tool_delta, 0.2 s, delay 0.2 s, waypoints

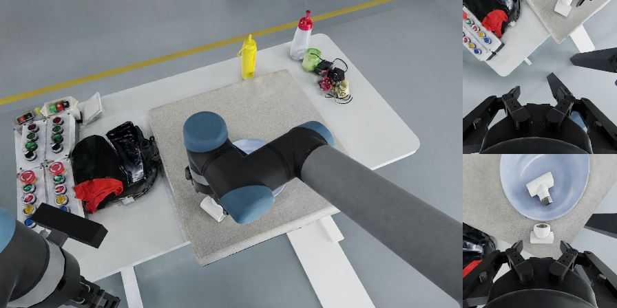R -45 721 319, 0 100 1, 77 1 -64, 85. L -232 543 79, 0 100 -1, 94 0 -34, 85. Camera 845, 0 85 53, 100 0 0

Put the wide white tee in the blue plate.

R499501546500500501501
